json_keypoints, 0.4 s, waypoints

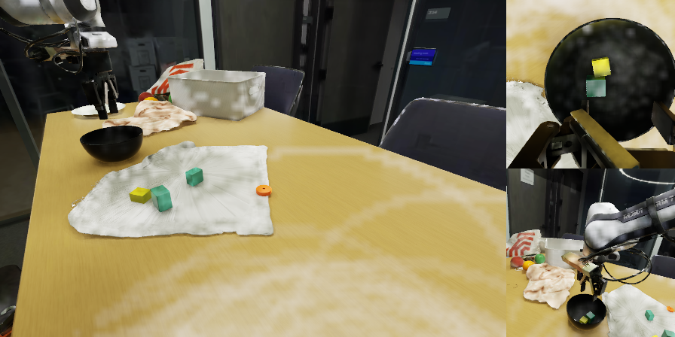R 514 439 132, 0 -1 -100, 77 64 -1, 65. Camera 161 -338 334, 71 53 -46, 59 -80 -1
{"arm": {"points": [514.3, 440.8, 251.9, 481.5, 411.9, 132.4, 546.3, 466.4, 131.4]}}

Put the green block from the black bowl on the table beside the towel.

{"arm": {"points": [505.8, 417.0, 194.0, 482.3, 394.7, 74.2, 528.2, 438.4, 73.9]}}
